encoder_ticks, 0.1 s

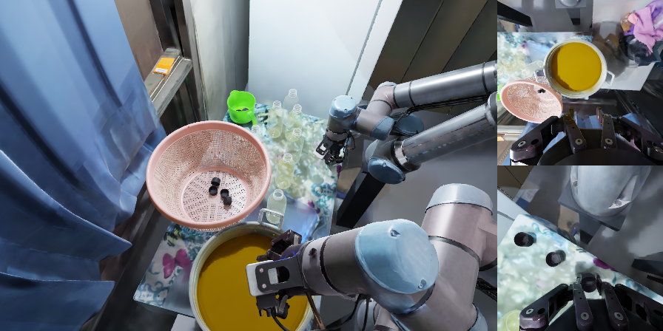R joints 74 -117 158 -128 -93 -42, 212 -240 26, -6 -3 -100, -45 89 0, 32. L joints 72 -127 111 -103 -82 -14, 372 359 442, 50 -2 -86, 4 100 0, 52. Camera 356 505 1036, 13 -53 -84, -97 -24 0
2889,719,3851,591,995,1566,32,2864,601,3317,877,1116,1891,52

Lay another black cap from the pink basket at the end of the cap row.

2890,692,3838,631,995,1567,46,2864,601,3317,877,1116,1891,52
